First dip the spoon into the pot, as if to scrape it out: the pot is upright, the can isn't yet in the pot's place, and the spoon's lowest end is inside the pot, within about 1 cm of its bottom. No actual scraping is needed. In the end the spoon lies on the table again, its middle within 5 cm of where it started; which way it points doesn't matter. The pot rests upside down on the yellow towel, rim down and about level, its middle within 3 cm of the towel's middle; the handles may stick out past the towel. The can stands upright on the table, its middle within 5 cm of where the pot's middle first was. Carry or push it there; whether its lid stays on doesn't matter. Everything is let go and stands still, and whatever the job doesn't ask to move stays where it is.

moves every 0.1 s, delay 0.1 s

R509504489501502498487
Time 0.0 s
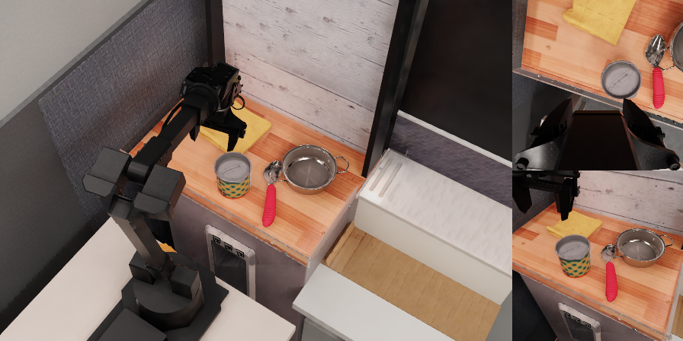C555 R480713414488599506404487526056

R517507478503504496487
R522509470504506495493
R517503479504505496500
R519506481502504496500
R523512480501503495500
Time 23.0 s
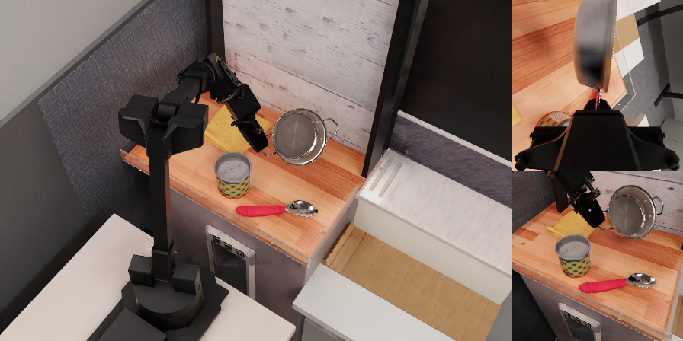C555 R501722418552572455463567565003

hold
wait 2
R497501504509498502497
R493501508517497504497
R491500508519497505497
R491500508519498505497
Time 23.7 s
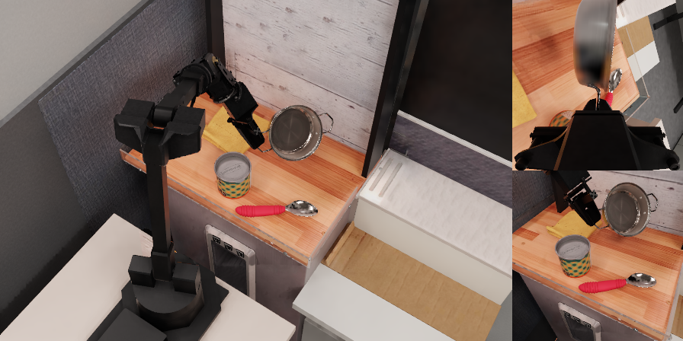C555 R499723421551580469459555573003

R491501508519498505497
R491500508520498505497
R491500508519499506497
R491500508519500506497
R491501509519500506497
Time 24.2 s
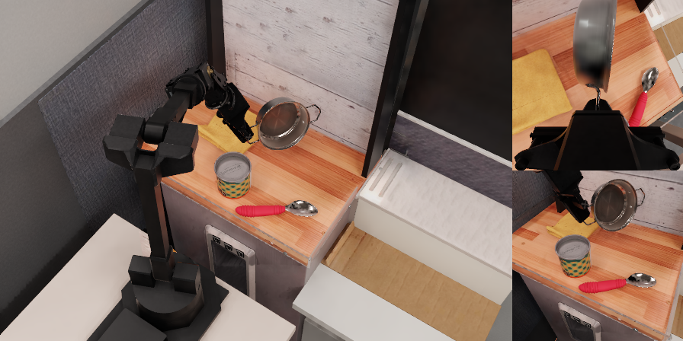C555 R494724425543590500454522586003

R491501508519501507497
R491501508519501507497
R492501508519502507497
R492501509518502508497
R492502509518502508497
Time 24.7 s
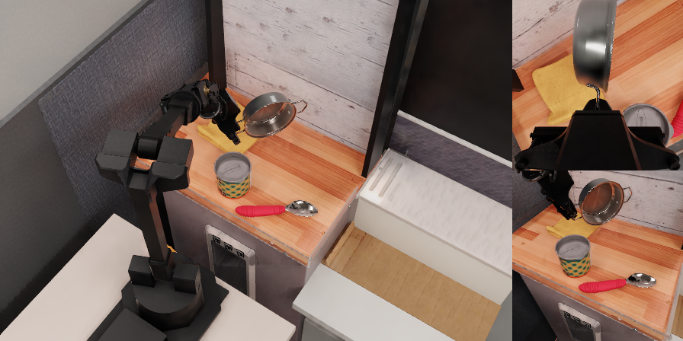C555 R487725431531590531454486588003

R492501509518503508497
R492502507517503509497
R492501508517504509497
R493502508517504509497
R491502509517504509497
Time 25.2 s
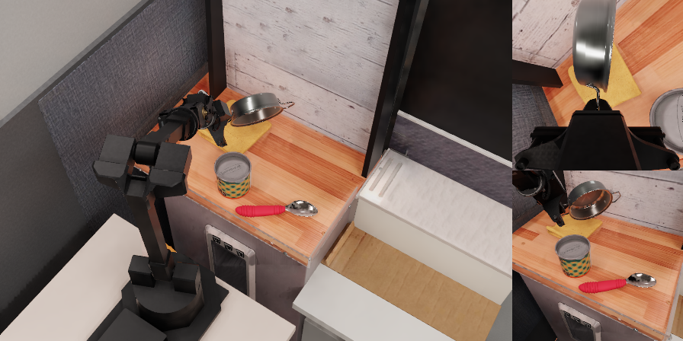C555 R481726436518580557464451580003

R491503509516503509497
R489504509516503510497
R489507509515502509497
R487508509514502509497
R485509509514503510497
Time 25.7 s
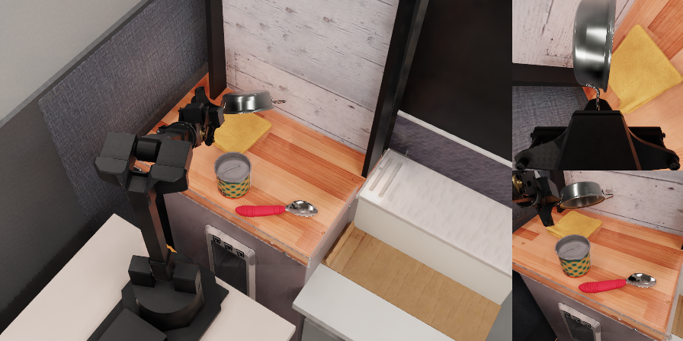C555 R476724441511559580483422560003

R484510510515503510497
R484512509514502509497
R489511505507500505497
R494514501501499502497
R497514501501500501497
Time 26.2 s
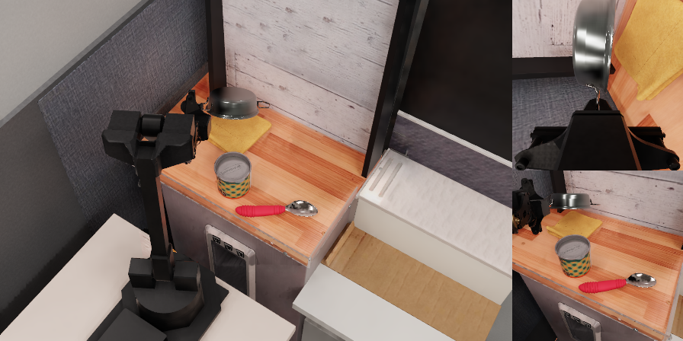C555 R470727446506542590498409542003

R498514501501500500497
R498512501501500500497
R498512500501500500497
R499511500501501500497
R499511500501500500497
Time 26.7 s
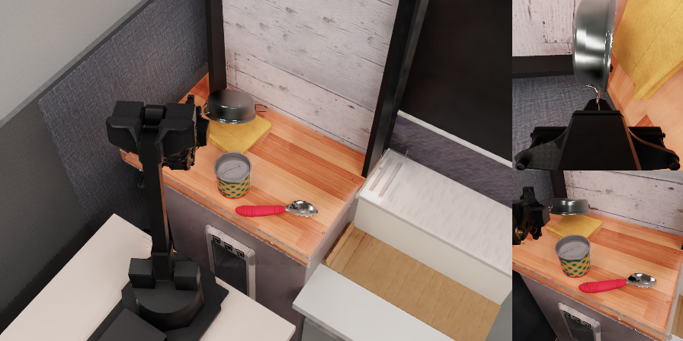C555 R469730447506538592500407538003

R499510500
R500508500
R500505500
R500502500
R500502500
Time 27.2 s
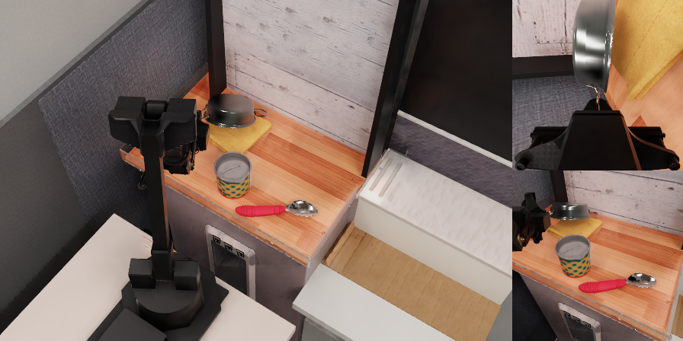C555 R469733447506537593502407537003

R500503500
R500503499
R500503499
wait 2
R500501500500501500540
R500501500500500500540
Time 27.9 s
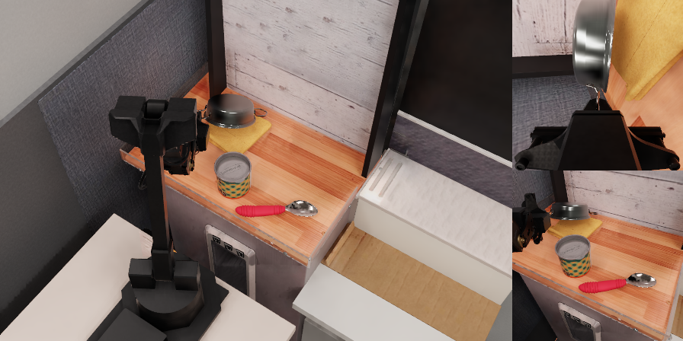C555 R469733447506537593501407537008

R500500500500500501540
R501500500500501501523
R501500500500501500510
hold
hold
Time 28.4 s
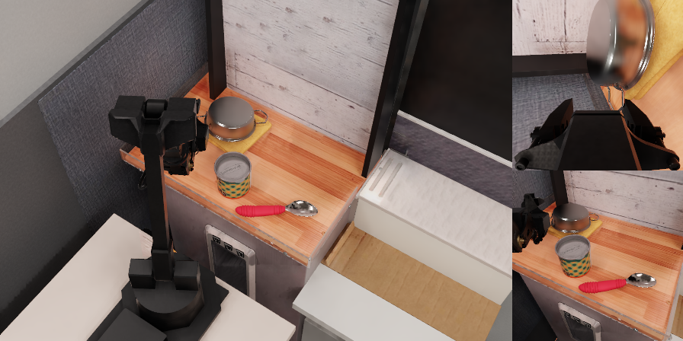C555 R468733447506537593501407537055

hold
hold
R499495486
R498490473
R498481470495499500500
R498467477493498500500
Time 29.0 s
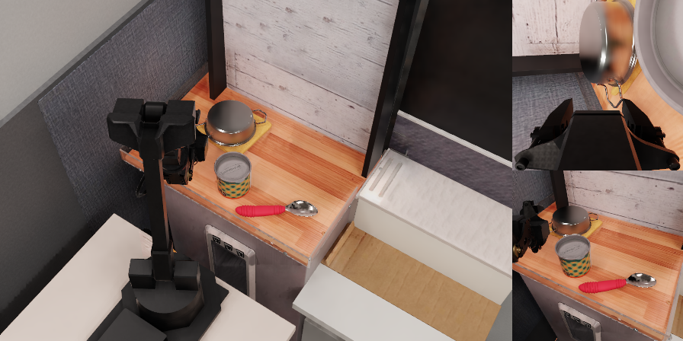C555 R468733440507542591501409542055

R499474481489497499500
R500487482486496497500
R502498482483497496500
R503499483483498496500
R504498485484498496500
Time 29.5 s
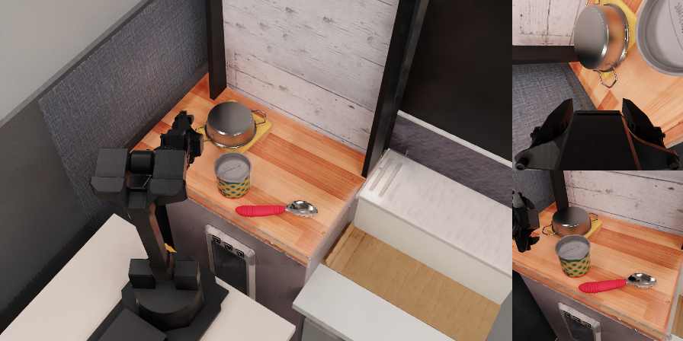C555 R467729429503565576496424565055

R505498486484498495500
R507497488484499494500
R507497488484499494500
R508497489484500494500
R508496490484500494500
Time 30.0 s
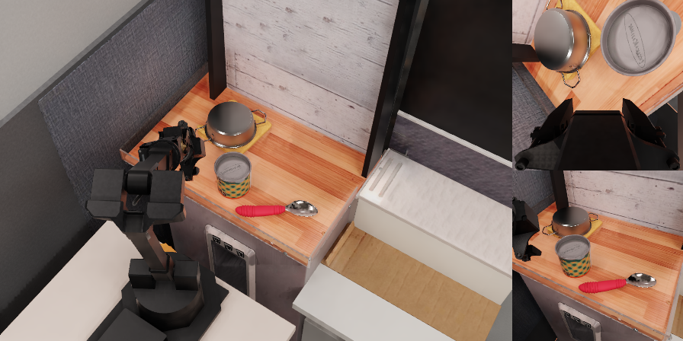C555 R469731420508586550487451586055

R508496490484500493500
R508497491484500494500
R505498496490501496500
R504498497492500496500
R504499494489500496500
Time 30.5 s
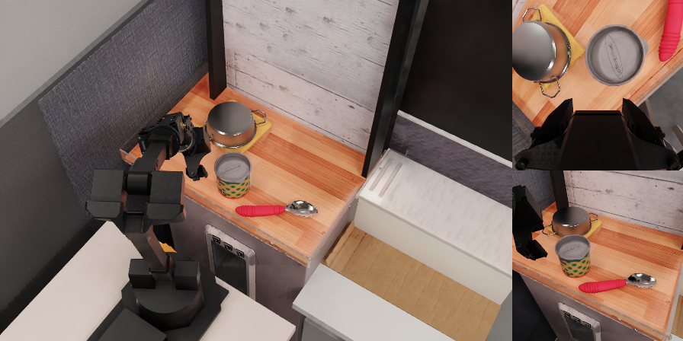C555 R473729416517594529484473595055

R504500494488500496500
R504500494488500495500
R504500494487500495500
R503499495488500495500
R502500498493500497500
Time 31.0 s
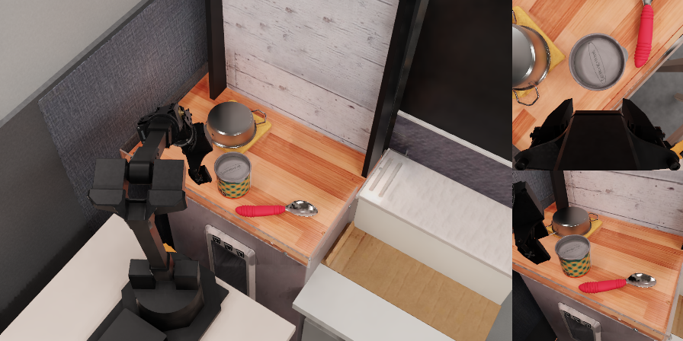C555 R475729412524597509484495599055

hold
hold
hold
hold
hold
hold
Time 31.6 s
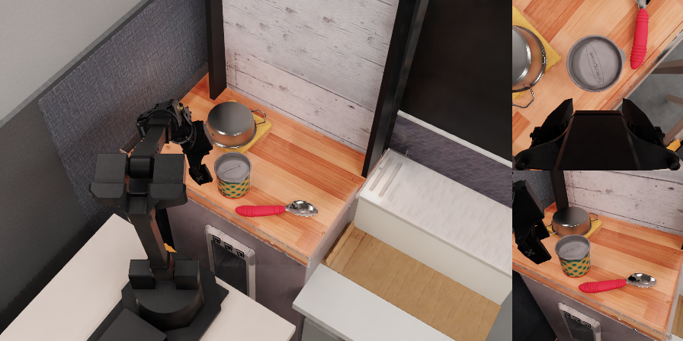C555 R475729412525597505483499599055

R503513500500500500476
R506527501500500499476
R515522501499501500486
R524511498497501501500
R532503500
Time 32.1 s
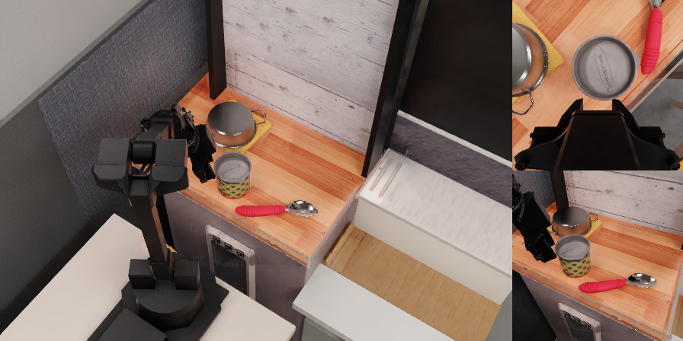C555 R478734414527596506480499598032

R536501502500504500500
R537502502500504500500
R537501503501503500500
R537501502501504501500
R536500502501504501500
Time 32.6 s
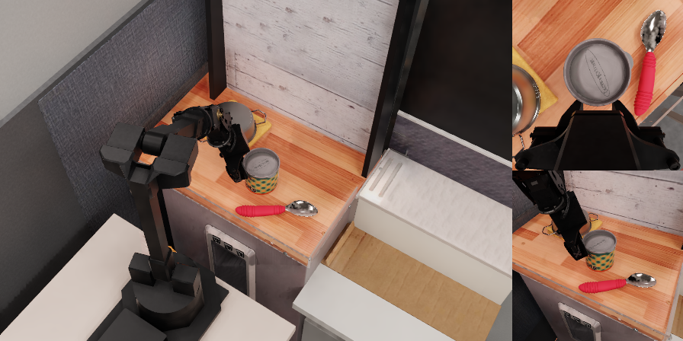C555 R492736415527596504479502598032

R535501502501504500500
R531501501501504500500
R525501501501503501500
R516500500
R514501499
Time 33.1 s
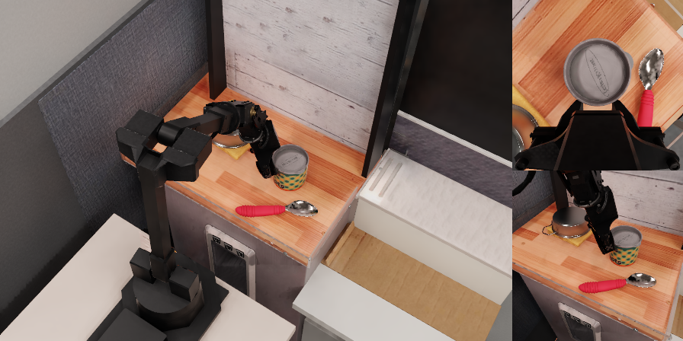C555 R504735417526596504481502598032

R514500499
R515500499
R513500499
R512501499
R512500499
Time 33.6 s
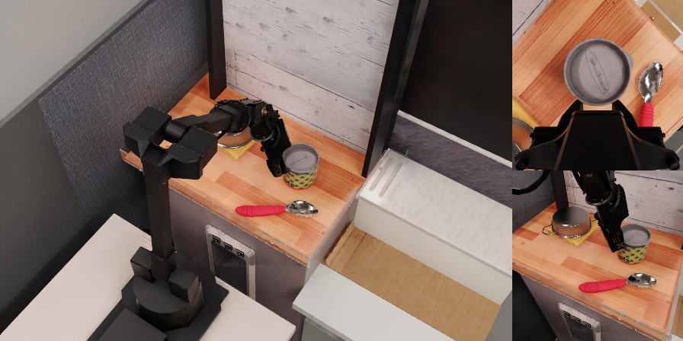C555 R508735418526596504481501598032

R512500498
R510500498
R507500498
R505500498
R504501498
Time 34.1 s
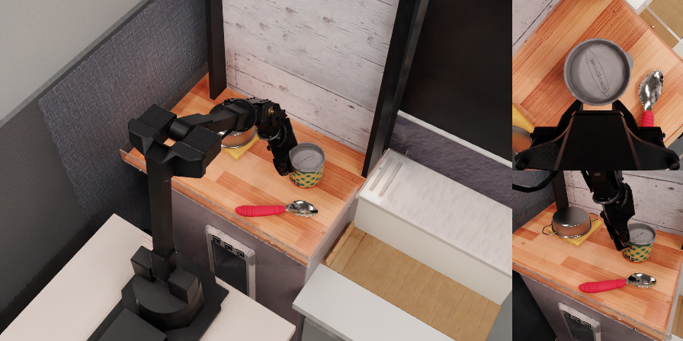C555 R511735419526596504481501598032

R504500498
R504500497
R504500498
R502500499
hold
hold
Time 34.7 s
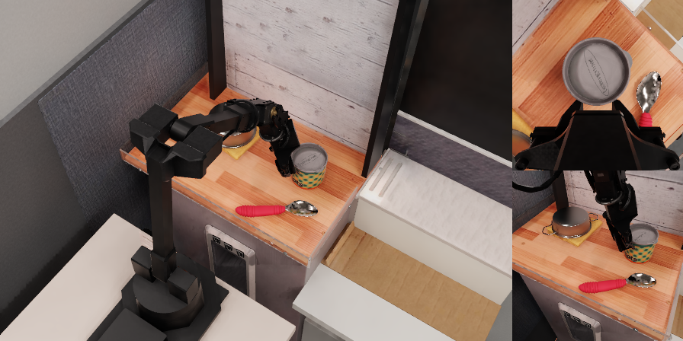C555 R512736418526597504482501598032

hold
R490489498500500499524
R480478496500500499524
R478470498500499500514
R481461501501497499500
R487475502
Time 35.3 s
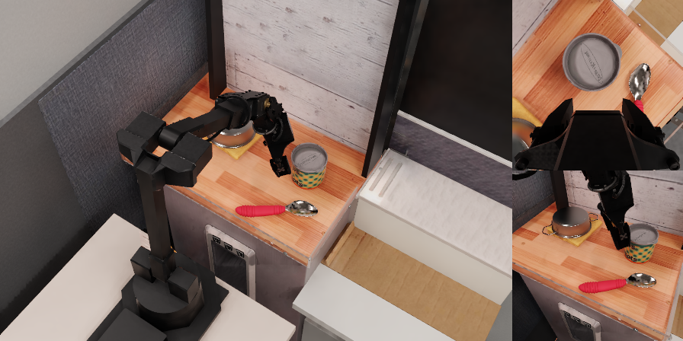C555 R508729416526597501485503599055

R492489504502498499500
R495495504
R496496503
R496497503
R496496503
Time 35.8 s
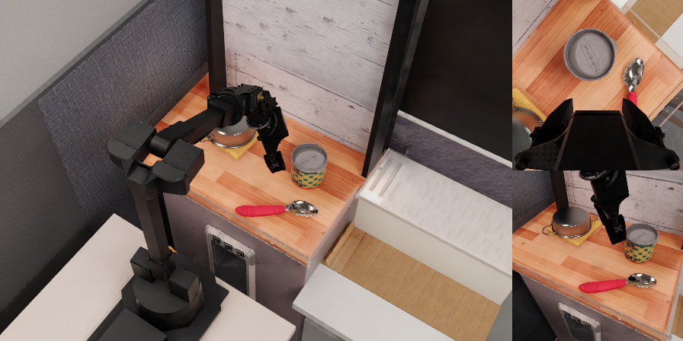C555 R506725416526597501484503599055

R497497502
R498499501
R499499501
hold
hold
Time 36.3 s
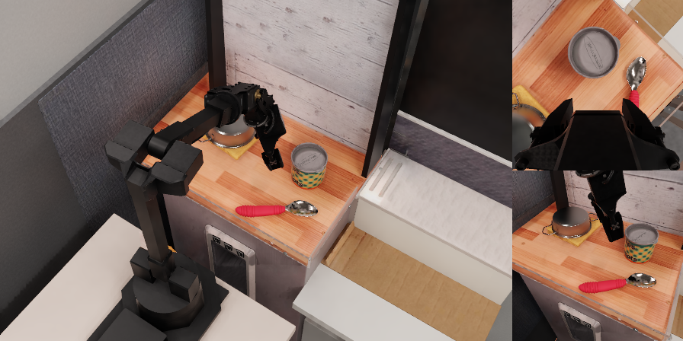C555 R506725416526596502483502599055

hold
hold
hold
hold
hold
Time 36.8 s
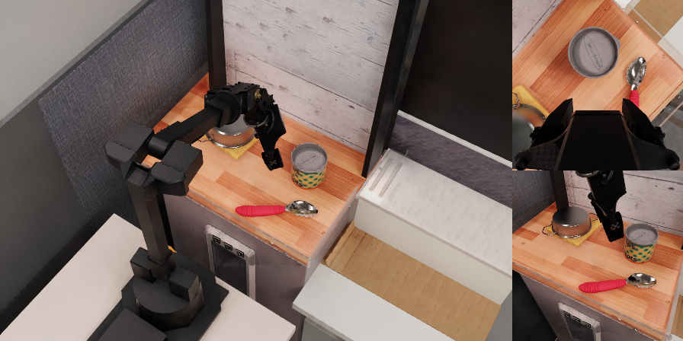C555 R506725416526596502483502599055

hold
hold
hold
hold
hold
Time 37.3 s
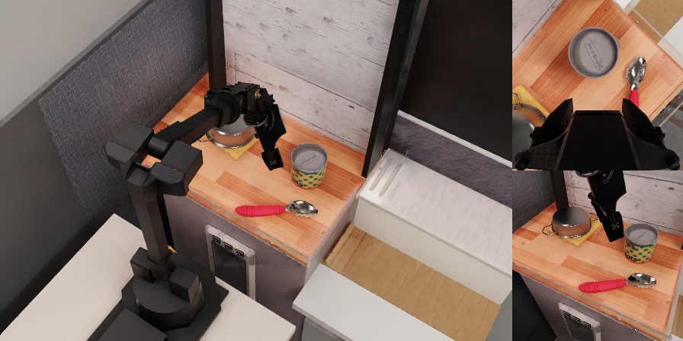C555 R506724416526596503483502599055

done
